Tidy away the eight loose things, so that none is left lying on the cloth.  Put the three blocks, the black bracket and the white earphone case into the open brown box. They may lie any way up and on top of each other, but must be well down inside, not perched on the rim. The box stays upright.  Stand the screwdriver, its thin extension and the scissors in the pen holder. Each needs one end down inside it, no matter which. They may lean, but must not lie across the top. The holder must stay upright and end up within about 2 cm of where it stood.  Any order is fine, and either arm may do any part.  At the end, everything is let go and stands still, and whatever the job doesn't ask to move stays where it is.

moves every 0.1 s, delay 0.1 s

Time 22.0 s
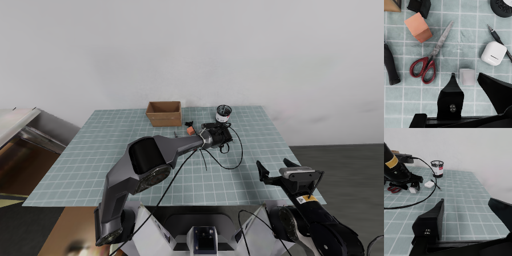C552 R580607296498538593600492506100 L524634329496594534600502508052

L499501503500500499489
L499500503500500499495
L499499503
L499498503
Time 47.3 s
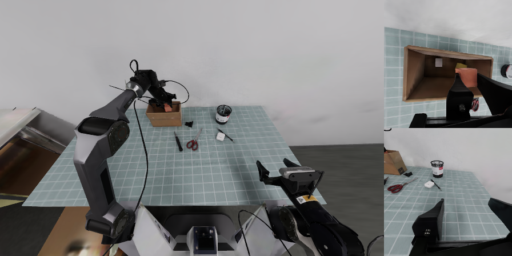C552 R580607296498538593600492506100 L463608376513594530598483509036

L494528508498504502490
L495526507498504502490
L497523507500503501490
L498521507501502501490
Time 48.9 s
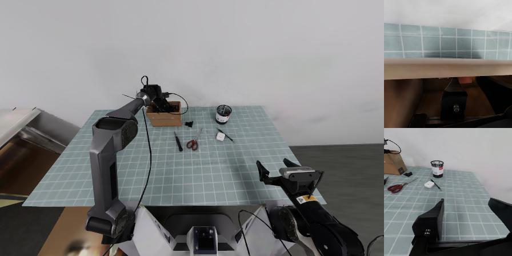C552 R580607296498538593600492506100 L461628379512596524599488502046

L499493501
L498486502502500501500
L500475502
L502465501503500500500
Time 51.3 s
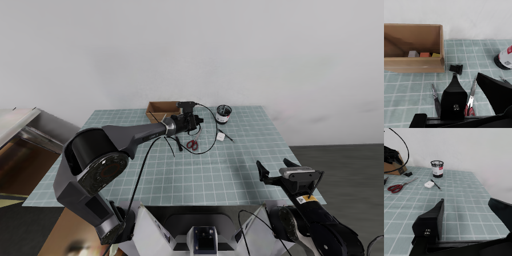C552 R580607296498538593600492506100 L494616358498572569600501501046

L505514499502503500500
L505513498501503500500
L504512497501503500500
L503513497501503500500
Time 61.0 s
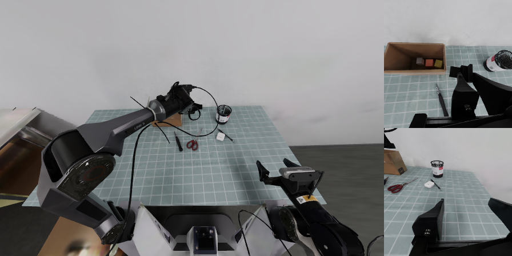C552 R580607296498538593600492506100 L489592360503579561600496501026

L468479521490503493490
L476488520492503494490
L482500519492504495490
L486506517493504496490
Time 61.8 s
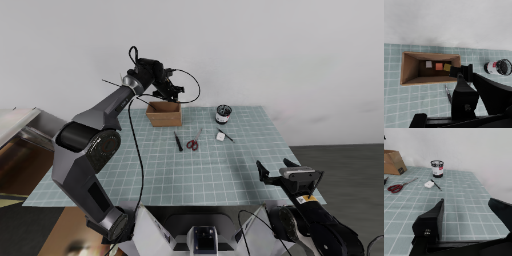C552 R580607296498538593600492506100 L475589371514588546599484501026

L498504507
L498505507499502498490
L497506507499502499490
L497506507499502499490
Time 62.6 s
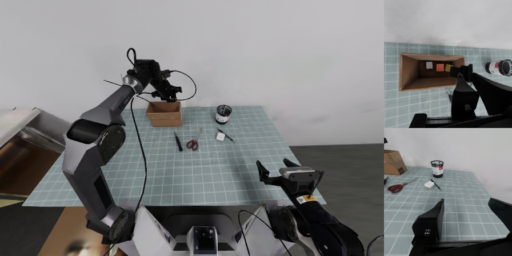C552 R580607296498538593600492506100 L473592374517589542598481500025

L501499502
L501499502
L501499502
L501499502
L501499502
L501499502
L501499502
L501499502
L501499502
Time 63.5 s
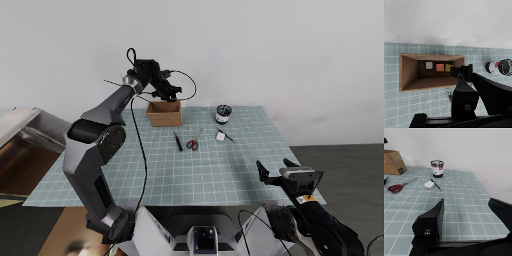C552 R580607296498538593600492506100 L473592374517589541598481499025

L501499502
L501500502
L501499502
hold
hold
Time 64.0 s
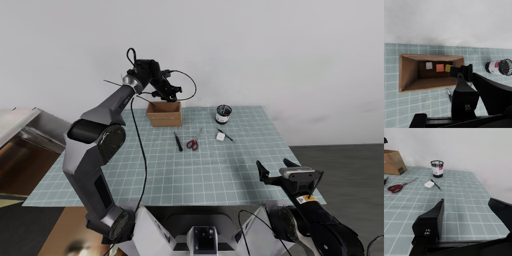C552 R580607296498538593600492506100 L473592374518589542598481499025

hold
L498508502498500499490
L495515503496500498490
L494526505494501498490
L494533506493501499490
L496535505493501499490
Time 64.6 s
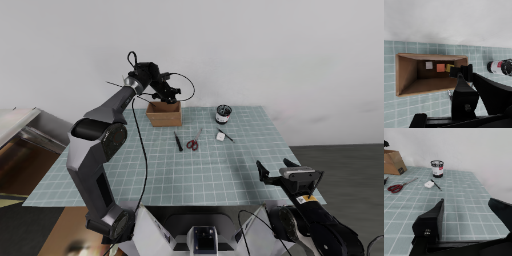C552 R580607296498538593600492506100 L472599375519591537598479500025

L497534505494500499490
L498530504495500499490
L498528503496500499490
L498527502496501499490
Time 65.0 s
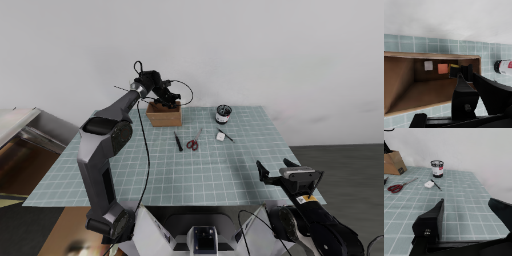C552 R580607296498538593600492506100 L471608377520592532598478501025

L498526501496501499490
L498524500495500499490
L498522499495500499490
L498518499496500500490
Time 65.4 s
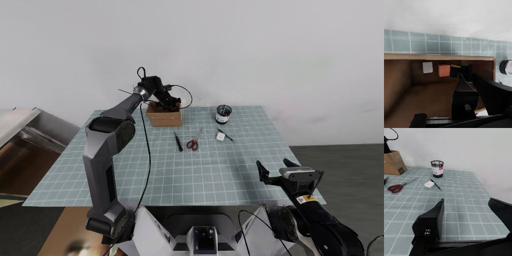C552 R580607296498538593600492506100 L471615378522593528597477501025

L498515500
L499509500
L499505499
L499503498499500500514
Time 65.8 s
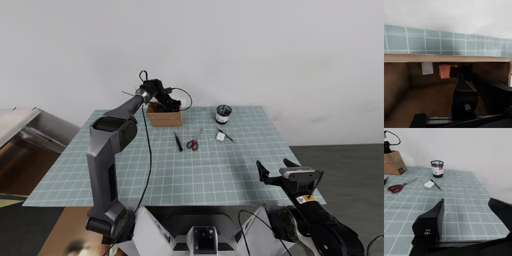C552 R580607296498538593600492506100 L470619378522594526597477501025

L499503498499500500512
L499503497498500500509
L499503497
L499503497
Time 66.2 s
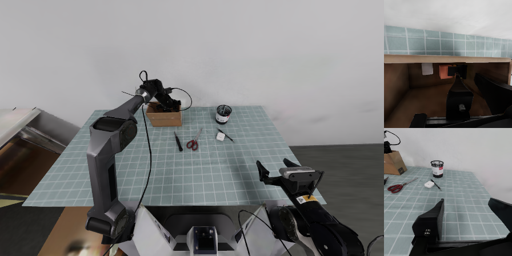C552 R580607296498538593600492506100 L470619378522594526597477501036

L499502497
L499495498500500499500
L499487499
L500474499502500499500
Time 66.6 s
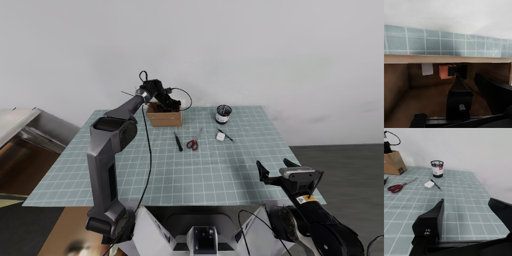C552 R580607296498538593600492506100 L470619378522594526597476501036

L501461499505500498500
L507450494507501498500
L512443489509501498500
L523453486508502499506
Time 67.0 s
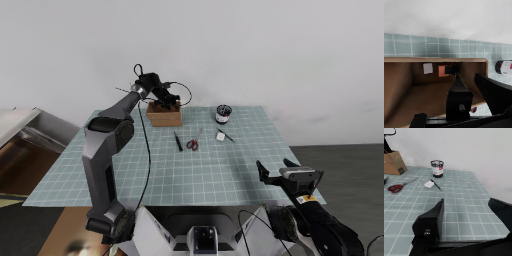C552 R580607296498538593600492506100 L471606378524591533597474499036

L534467483506504500506
L540479482504505502500
L541492482502505503510
L540499482502505503510
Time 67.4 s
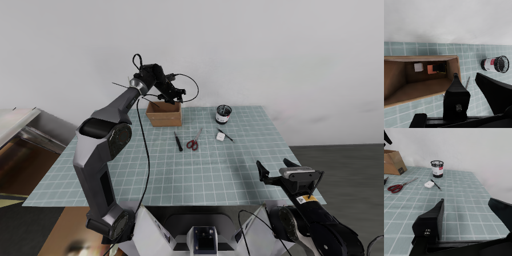C552 R580607296498538593600492506100 L481597374527589537596474493044

L540502482502505503505
L528501488502503503500
L527504488501503503508
L529508487501504503508
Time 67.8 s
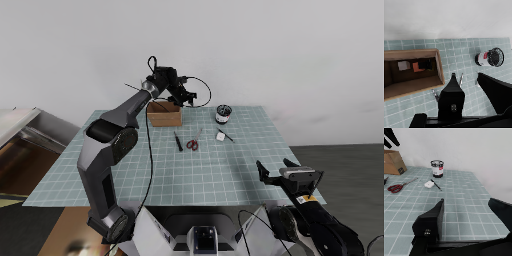C552 R580607296498538593600492506100 L493598369527590536596477487053

L536512484501505503500
L528511488501504502500
L527515486500504503508
L528518484499504503508
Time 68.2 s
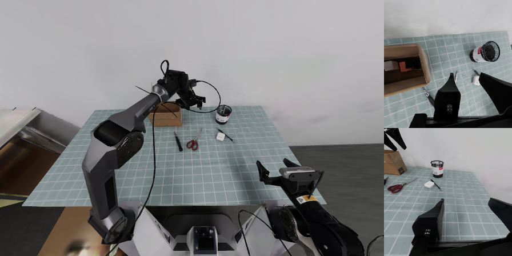C552 R580607296498538593600492506100 L503600365527590535596478482060

L533520481499505504500
L526516485500504503500
L525517484500504503505
L526518483500505503505
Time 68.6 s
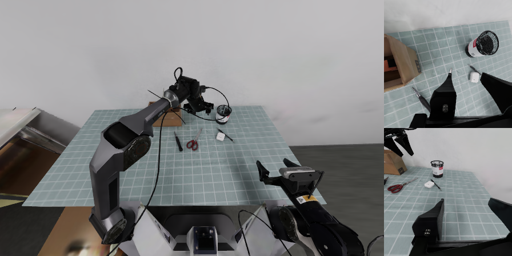C552 R580607296498538593600492506100 L513604359526591532595481477067

L531521480500506504500
L524518484500504503500
L524518483500504503500
L525519482501504503500
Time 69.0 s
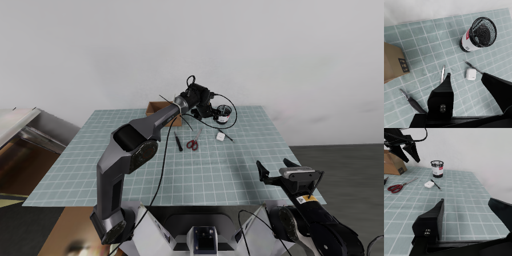C552 R580607296498538593600492506100 L522610353526592530594483471070

L528522479501505503500
L520517484500504503500
L517515486500503503500
L515513488501503502500
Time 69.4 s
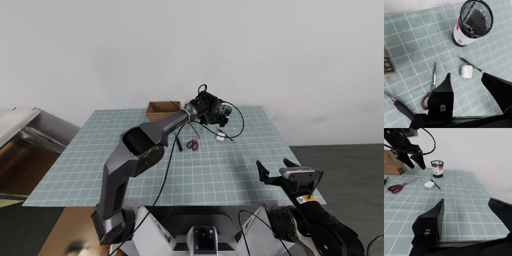C552 R580607296498538593600492506100 L529616348525593528593485466070

L516511488501503502500
L515510488501503501500
L511508492
L509506494
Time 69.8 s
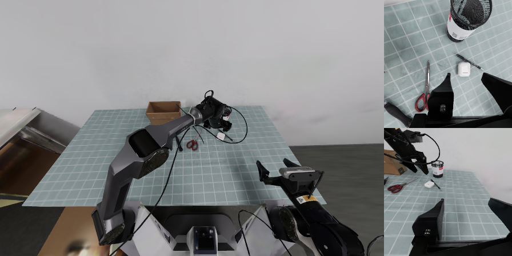C552 R580607296498538593600492506100 L533619344525593527592486464070

L508506494502501501500
L508506494
L508506494501502502500
L507508493
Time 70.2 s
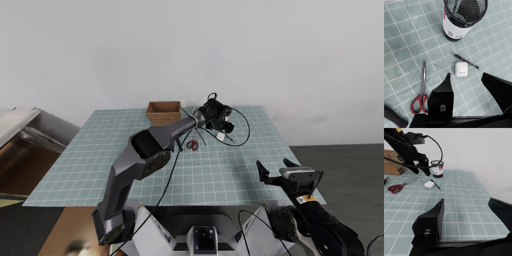C552 R580607296498538593600492506100 L536620343525593528592487462070

L506507493
L505504494
L503502496
L502501498
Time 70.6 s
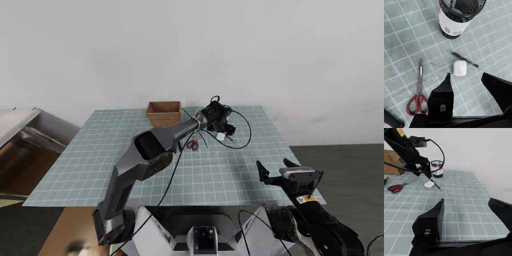C552 R580607296498538593600492506100 L537622341524593527591487462070

L501501499
L501501499
hold
hold
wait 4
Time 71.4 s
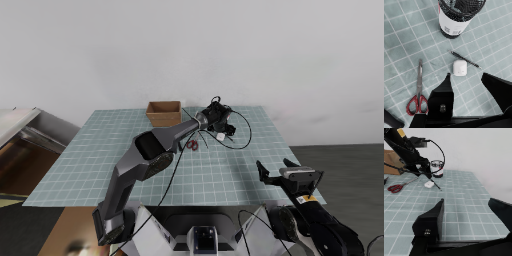C552 R580607296498538593600492506100 L537622341524593527591488461070

hold
hold
hold
L503509503
L506518505
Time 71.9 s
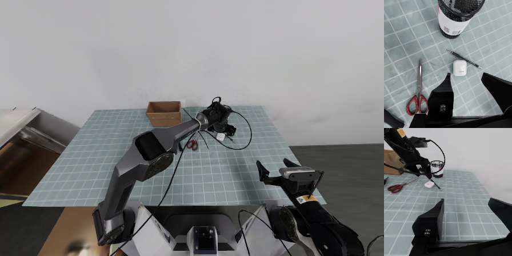C552 R580607296498538593600492506100 L538622341523593527592488461070

L508523508501499500500
L507522508
L507517508
L506509506
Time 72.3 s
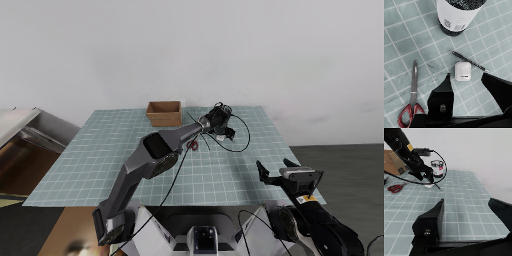C552 R580607296498538593600492506100 L539630343522594527592490462070

L505506505
L504505505
L504506505
L504506505
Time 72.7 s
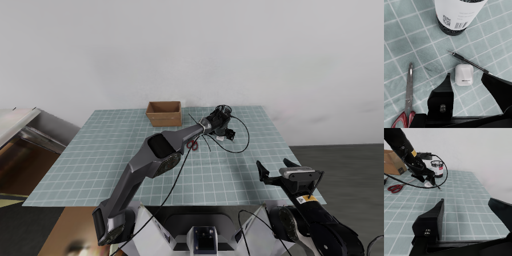C552 R580607296498538593600492506100 L540634344522593528592489462070

L503506505
L503506506
L502504505
L502501505501499499495
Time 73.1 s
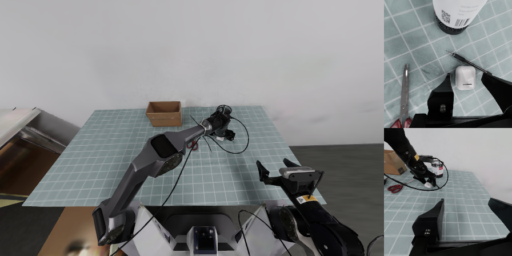C552 R580607296498538593600492506100 L541637344522594528592489462070

L501498504501499499495
L500497504
L500498503
L500498503
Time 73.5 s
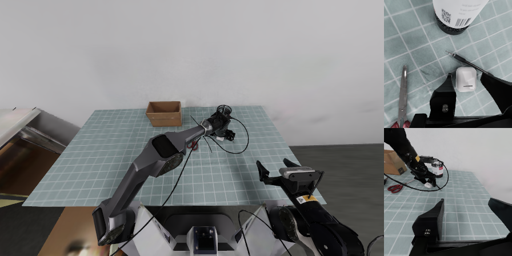C552 R580607296498538593600492506100 L542637345522593528592489462066

L500498503
L500498503500499499490
L500498503500499499490
L500498503500500499495
L499498502
L499499502
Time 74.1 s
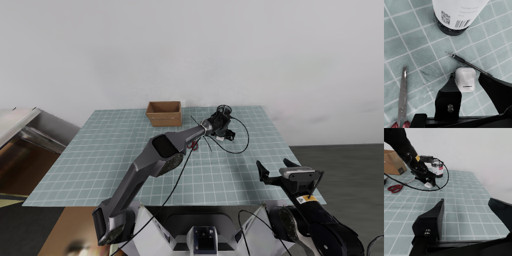C552 R580607296498538593600492506100 L542637345523593528592489462057

L499499502
L499499502500499499460
L499499502500499499460
L499499502500500499460
L499499501500500500460
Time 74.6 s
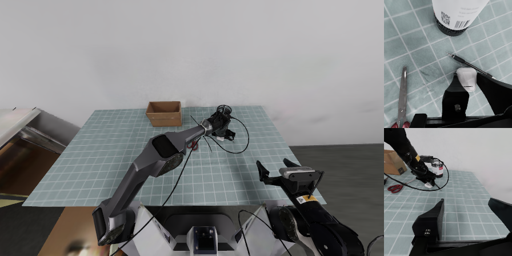C552 R580607296498538593600492506100 L542637345523593528592489462043

L498499501500500500460
L498499501
L498499501
L498499501
L498499501
hold
L498499501
L498499501
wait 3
L499491500
L498482498
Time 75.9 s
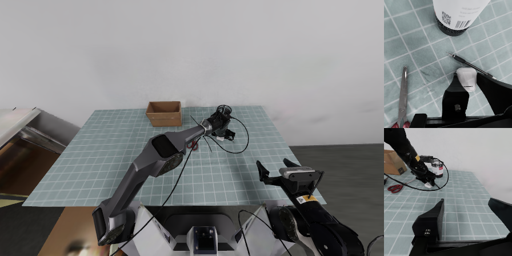C552 R580607296498538593600492506100 L542637345523593529592489463043

L496467496
L495456494
L484448501499499499490
L474443507499498498490
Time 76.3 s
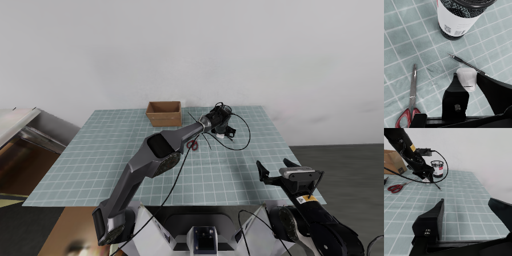C552 R580607296498538593600492506100 L540628345523593529592489463043

L462446515499497497490
L452451523499496496490
L454463522499496496490
L459475517498497497490
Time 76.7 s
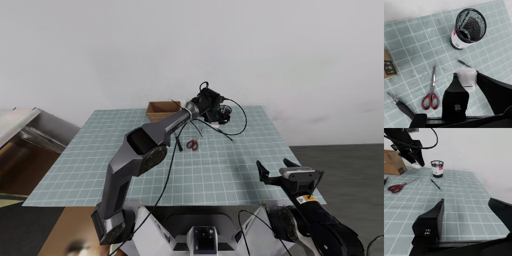C552 R580607296498538593600492506100 L526608353526591531593484468043

L463481513498497498490
L476488505
L476488506498499498490
L472487508498498498490
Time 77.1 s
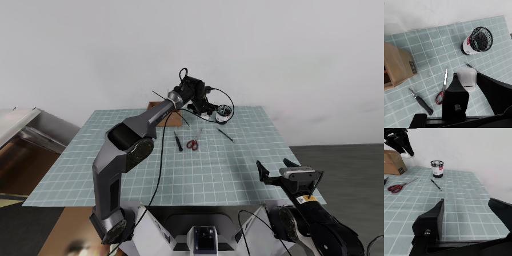C552 R580607296498538593600492506100 L516603357527591532594482471043

L467484511498498497490
L473487508
L473489508499498498490
L471489508499498498490
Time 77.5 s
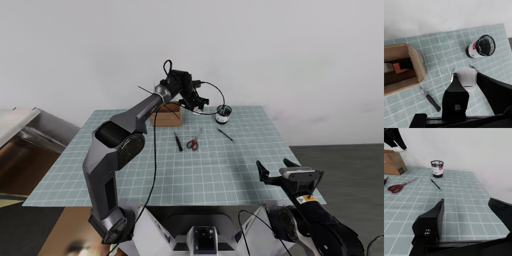C552 R580607296498538593600492506100 L506598362529590533594479475043

L466488510499498497490
L474490507499498497490
L472493508499498497490
L470495508499498497490
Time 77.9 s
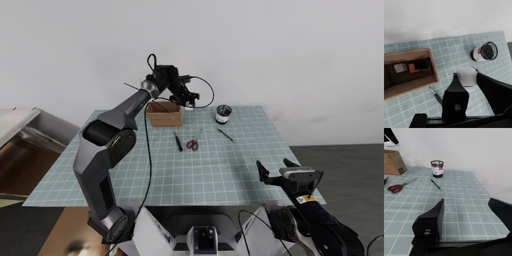C552 R580607296498538593600492506100 L495595366530589535595477478043

L467495510499498497490
L476495507
L479498506499499498490
L482501505499499498490
